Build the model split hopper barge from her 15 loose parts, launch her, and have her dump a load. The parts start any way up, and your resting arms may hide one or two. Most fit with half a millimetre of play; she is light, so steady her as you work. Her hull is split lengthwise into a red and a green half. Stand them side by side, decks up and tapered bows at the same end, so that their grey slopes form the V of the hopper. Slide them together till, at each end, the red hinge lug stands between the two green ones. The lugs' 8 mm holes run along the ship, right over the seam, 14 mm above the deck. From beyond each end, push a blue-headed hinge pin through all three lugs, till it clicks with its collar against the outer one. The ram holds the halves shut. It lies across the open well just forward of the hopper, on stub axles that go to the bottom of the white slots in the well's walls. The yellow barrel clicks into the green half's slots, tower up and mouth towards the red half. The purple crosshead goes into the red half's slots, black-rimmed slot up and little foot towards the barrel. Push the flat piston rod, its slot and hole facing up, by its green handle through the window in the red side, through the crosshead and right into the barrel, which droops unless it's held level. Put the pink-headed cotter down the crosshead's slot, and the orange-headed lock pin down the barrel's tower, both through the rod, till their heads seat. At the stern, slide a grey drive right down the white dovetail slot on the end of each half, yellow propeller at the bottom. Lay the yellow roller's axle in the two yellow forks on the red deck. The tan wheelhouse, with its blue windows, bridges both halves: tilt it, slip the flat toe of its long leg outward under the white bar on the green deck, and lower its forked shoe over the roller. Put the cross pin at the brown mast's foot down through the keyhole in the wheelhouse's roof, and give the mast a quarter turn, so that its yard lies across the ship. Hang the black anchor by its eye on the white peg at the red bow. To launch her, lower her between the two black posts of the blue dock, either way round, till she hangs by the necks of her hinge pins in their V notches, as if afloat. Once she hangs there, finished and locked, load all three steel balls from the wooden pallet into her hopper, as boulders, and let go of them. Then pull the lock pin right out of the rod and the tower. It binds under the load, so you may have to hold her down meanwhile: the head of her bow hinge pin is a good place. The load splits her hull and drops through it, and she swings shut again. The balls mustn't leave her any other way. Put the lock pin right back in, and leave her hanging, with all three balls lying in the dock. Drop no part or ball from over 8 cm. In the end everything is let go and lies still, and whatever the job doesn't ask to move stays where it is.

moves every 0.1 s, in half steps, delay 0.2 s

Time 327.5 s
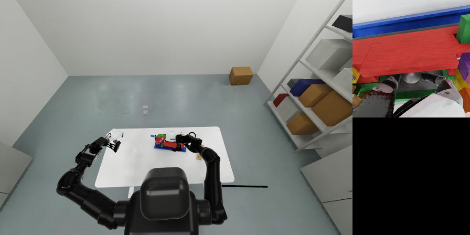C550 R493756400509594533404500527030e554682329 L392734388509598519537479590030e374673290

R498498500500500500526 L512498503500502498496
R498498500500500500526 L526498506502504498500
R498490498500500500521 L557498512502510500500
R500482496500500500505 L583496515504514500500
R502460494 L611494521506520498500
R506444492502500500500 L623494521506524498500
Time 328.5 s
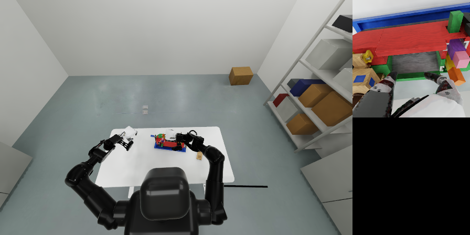C550 R493743397510592537403500525034e559673327 L422733394513597522554474580030e380674300

R558396494530492494500 L635492524506528508500
R573410488528492496500e577462449 L635494524503526510500
R575466491520496497500e569488460 L637494522503524510500
R568516494512500499500 L635494520503520510500
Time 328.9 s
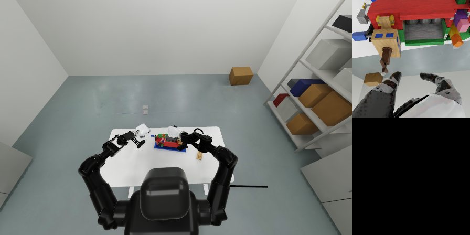C550 R502722396510582556401500517028e569661320 L447732399512596524570475567030e391675311

R542542497 L617504517501516510500
R518536501 L601512514502512508500
R504522502 L560524510502506504500
R504514500 L530532504
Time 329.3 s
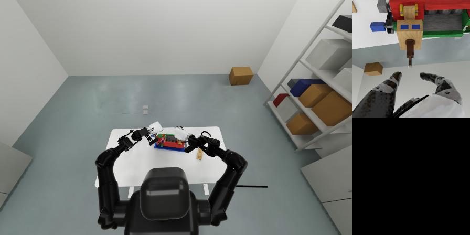C550 R512723395510577563401500516028e578661315 L470731403508597524579479558030e407676321

R502506500 L504524502
R502506498e494490500 L502514498
R502506498e494490500
R498496500
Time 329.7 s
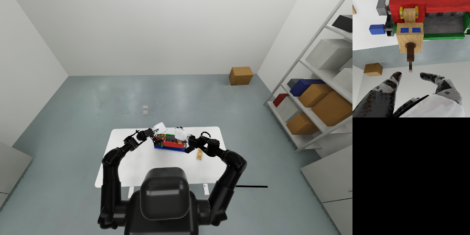C550 R512725396510578562401500516028e578662316 L475735404508597525580479556030e413678323

hold
R504504498
R502504500
hold
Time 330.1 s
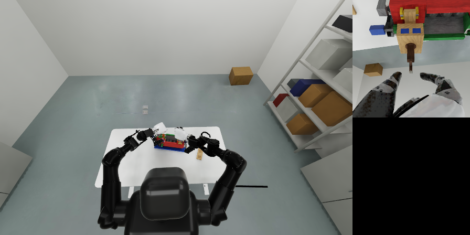C550 R512725395510578562401500516028e578661316 L476735404508597525580479556030e413678323

hold
hold
hold
R502510504 L500512502
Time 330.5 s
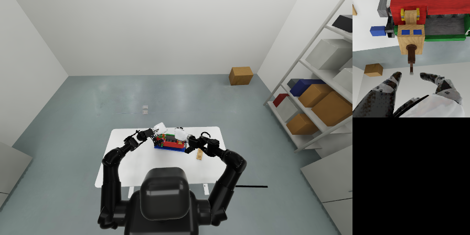C550 R512725395510578562401500516028e577661316 L476735404508597525580479556030e413679323

R502520508 L500522504
R503534510 L500534504498500500500
R503542510 L502540504
R504536508 L502534502
R502526504e483500509 L502526500
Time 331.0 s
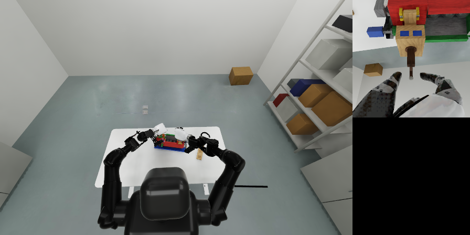C550 R513729397510577563401500516028e576662317 L476740405508596525580479556030e414681323

R500514502e486492505 L502510500
R494498502 L500504498
R496496502500500500473 L500500500498500500472
R500498500498500500473 L500500500498500500472
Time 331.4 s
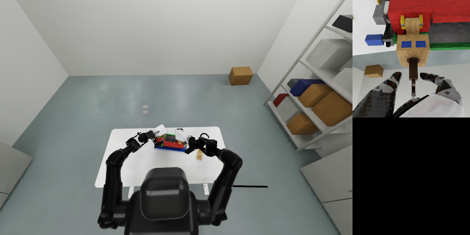C550 R513733398511578562401501516028e574663319 L476744405508597525580479556030e416684324

R500500500500500500493 L500500500500500500489
R500500500500500500493 L500500500500500500489
R500502498500500500493 L500500498500500500489
hold
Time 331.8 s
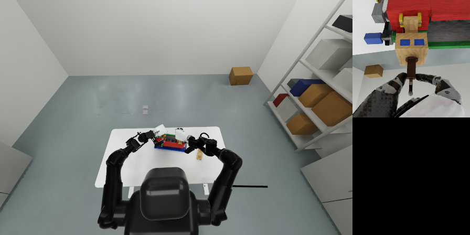C550 R513733399511578562401500516012e574663319 L476744405508597524580479556016e416684324

hold
hold
hold
R500502500
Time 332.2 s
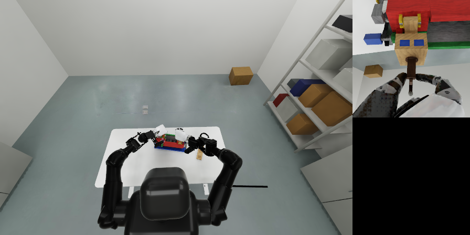C550 R513733398511578562401500516012e574663319 L476744405508597524580479556016e416684324

R500504500
R500504500
hold
L500488500
L500476502
L500460502
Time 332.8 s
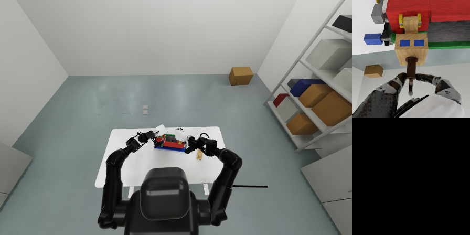C550 R513733398511578562401500516012e574663319 L476744405508597524580480556016e416683324

Re488488501 L500448504
Re486486501 L500442506
L500444504
L500452504
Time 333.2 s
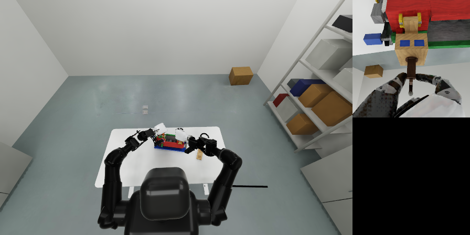C550 R513733399510578562401499517012e574663319 L476739405507597523580480556016e415680324

L500460504
L500478504
L500488504
L500496502
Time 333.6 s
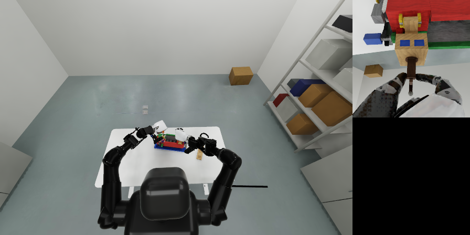C550 R513733399511578562401500516012e573662319 L476730405507597524581480556016e415676323

L500496502
L500496502
L500496502
hold
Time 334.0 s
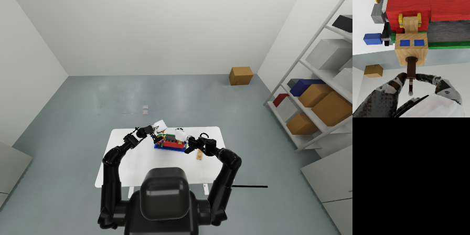C550 R513733399511578562401500516012e573662319 L476729405508597524581480556016e415675323

hold
hold
R500500500500500500527
R500500500500500500527
R500500500500500500517
R498498500500500500505
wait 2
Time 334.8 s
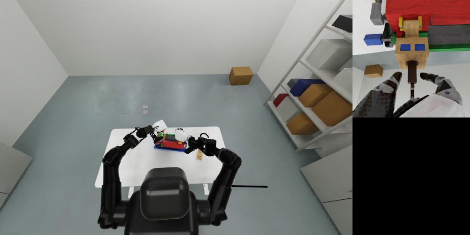C550 R513734398511578562401500516028e572662319 L476729405508597524580480556015e415675323

hold
R500488498
R498476494
R519458483498508506500
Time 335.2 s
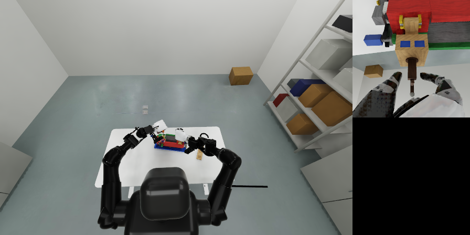C550 R513734398511578562401501516028e573661318 L476729405508597524580480556015e415675323

R540448476493518512500
R568454476486538525500
R584466477480552535500
R592482478476558539500
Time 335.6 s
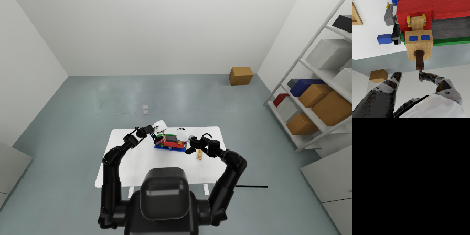C550 R516728394511581558402498522028e576658315 L476729405508597524580480556015e415675323

R587484481476560539500
R585486481476560539500
R583486479476560539500
R583488481480552533500
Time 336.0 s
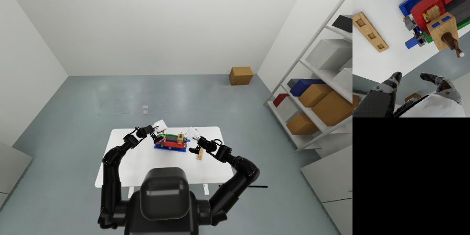C550 R534724389506593536426480564028e589657304 L476729405508597524580480556015e415675323

R581488483482546529500
R563488486489532519500
R547488491495518512500
R522494495498508506500
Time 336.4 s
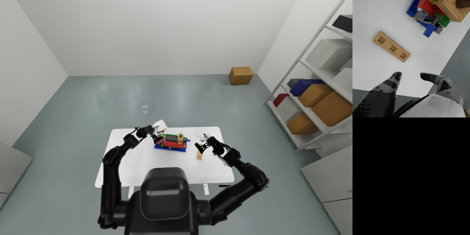C550 R549722384495598521458479588028e596659295 L476729405508597524580480556015e415675323

R510496501
R504498502
hold
hold
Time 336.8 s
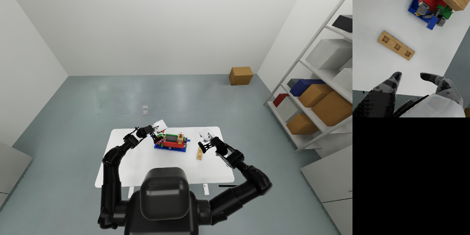C550 R553721384492598519464479591028e598659292 L476729405508597524580480556015e415675323

hold
L500506500
L498512500
L498518498
L500524496
L500526496
L500526496
L502524496
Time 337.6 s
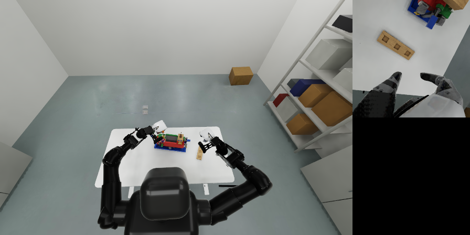C550 R553721384492598519464479591028e598659292 L476731406508597525580479556015e414676323

L502524496
L502518496
L502514496
L502510496
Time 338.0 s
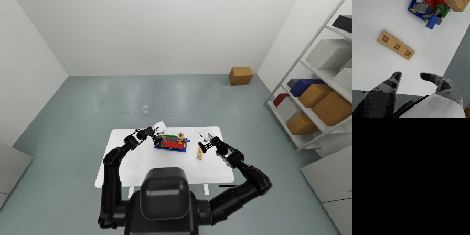C550 R553721384492598519464479591028e598659292 L476733406508596525580479556015e414678323

L500510494
L500510494
L500510494
L500510496
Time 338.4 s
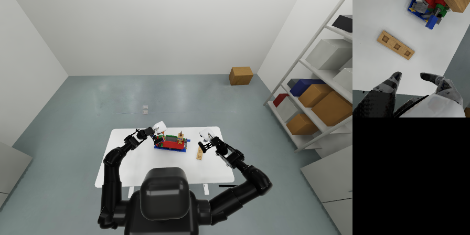C550 R553721384492598519464479591028e598659292 L476734406508596525580479556015e415678323

L500508496
L500508496
L500508496
L500508496
L500508496
L500508496
L500508496
L498508496
L498508496
L500502496
L500498496
L498494498
L500488498
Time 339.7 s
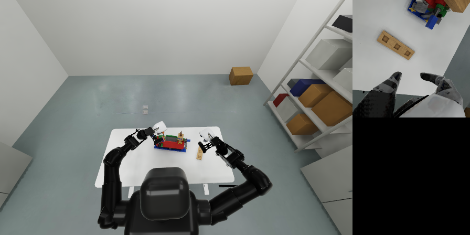C550 R553721384492598519464479591028e598659292 L476734406508596525580479556015e415678323

L498484500
L500482502
L500478504
L502476504
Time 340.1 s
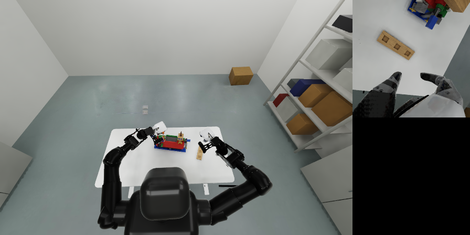C550 R553721384492598519464479591028e598659292 L476733405507597523580480556015e415677323

L500480504
L500484506
L500488504
L502488504
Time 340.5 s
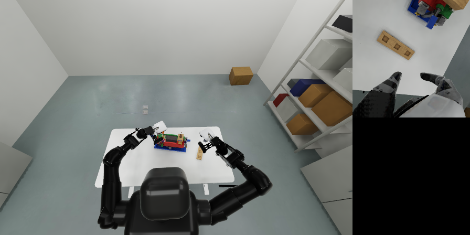C550 R553721384492598519464479591028e598659292 L476732405507597523581481556015e415676323

L502488504
L502488504
L502490504
L500494504
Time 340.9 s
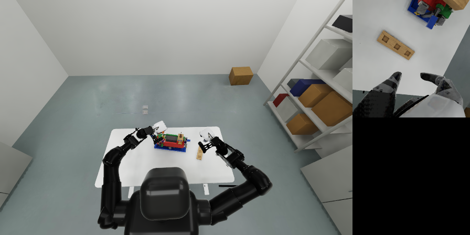C550 R553721384492598519464479591028e598659292 L476731405507597523581481556015e415676323

hold
hold
hold
hold
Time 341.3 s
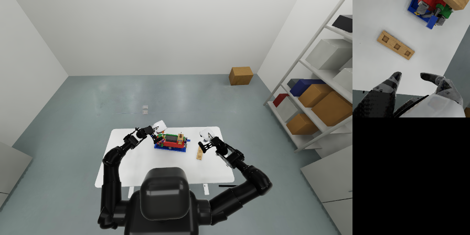C550 R553721384492598519464479591028e598659292 L476731405507597524580480556015e415676323

L502500500498500500490
L502500498494500500490
L502502496494500500490
L502502498494500498490
L502502498494500498490
L500504498494500500490
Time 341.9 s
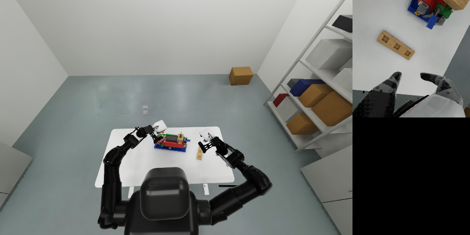C550 R553721384492598519464479591028e598659292 L476730405508597521580481557015e416676323

L500504498494500500490
L500502498494500500490
hold
hold
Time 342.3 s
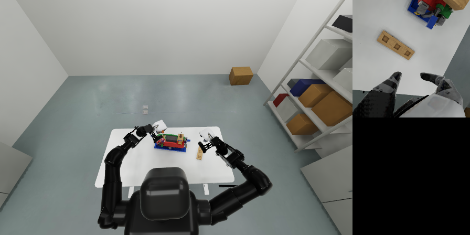C550 R553721384492598519464479591028e598659292 L476730405509598518580482557015e417676324

hold
hold
L502506500
L502510500
L500514498
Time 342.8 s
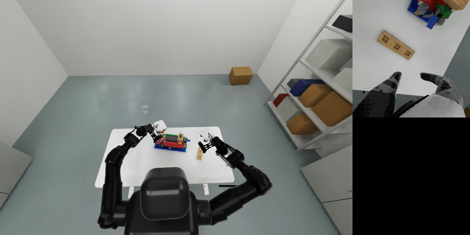C550 R553721384492598519464479591028e598659292 L476730405509598517580483558015e417676324

L498516498
L498516498
L498516500
L500516500
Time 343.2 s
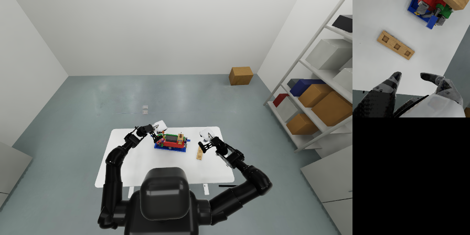C550 R553721384492598519464479591028e598659292 L476732405509598517580483558015e418677324

L500516500
L498512498
L498506498
L498504500
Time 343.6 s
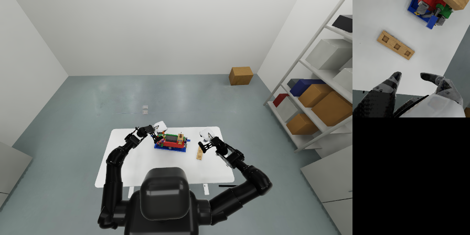C550 R553721384492598519464479591028e598659292 L476734405509598516580483558015e418678324

L496504500
L496504500
L498504500
hold
hold
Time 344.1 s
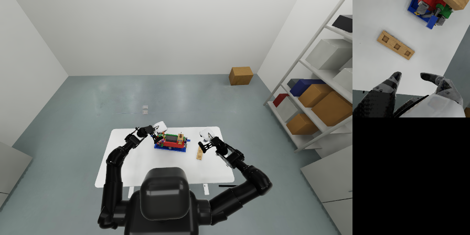C550 R553721384492598519464479591029e598659292 L476734405509598516580483558015e418678324

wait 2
L500508500
L500514500
L500520498
L500520500
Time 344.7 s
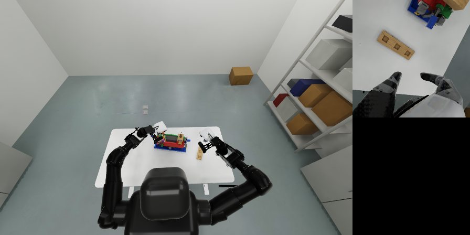C550 R553721384492598519464479591029e598659292 L476735405509598516580483558015e418679324

L502522500
L502522500
L502522500
L500520500
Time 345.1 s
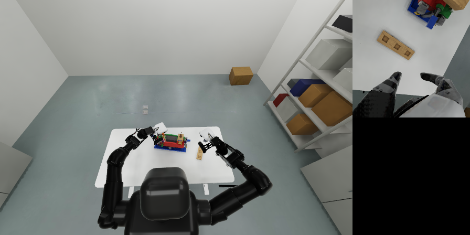C550 R553721384492598519464479591029e598659292 L476739405509598516580483558015e418681324

L500520498
L500520500
L502512500
L502506498
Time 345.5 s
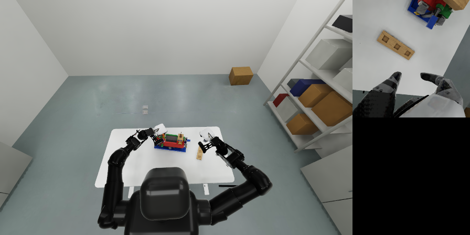C550 R553721384492598519464479591029e598659292 L476743405509598516580483558015e419683324

hold
hold
hold
hold
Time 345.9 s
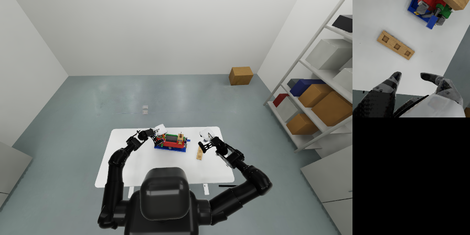C550 R553721384492598519464479591029e598659292 L476744405509598516580483558015e419684325

L500500500500500500524
L500500500500500500524
L500500500500500500516
L500500500500500500505
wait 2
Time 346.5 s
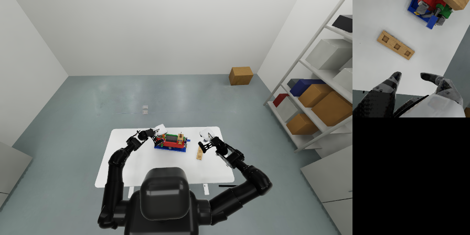C550 R553721384492598519464479591029e598659292 L476744405509598516580483558029e419684325

hold
L500488498
L500476498
L480452493496496496500
L465438486494490494500
L423438477489476485500
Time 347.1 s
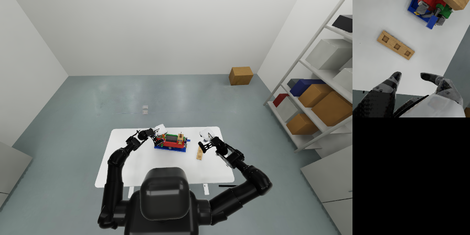C550 R553721384492598519464479591029e598659292 L476742404509598515580484558029e416682324

L396444468483466479500
L370452466487460481500
L370458462491458485500
L370464458498458496500
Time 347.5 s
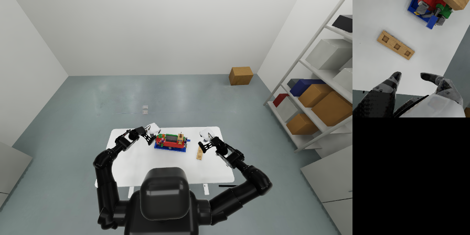C550 R553721384492598519464479591029e598659292 L464733399517598508569482570029e404676319

L372462460508462504500
L390464463511472509500
L404464468511478513500
L433474478507486510500
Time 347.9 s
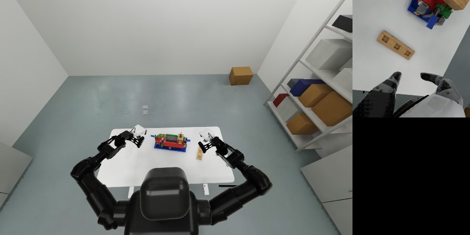C550 R553721384492598519464479591029e598659292 L437725390517598513544481588029e384671304

L455480487506492506500
L478490493
L492494498
L500496500
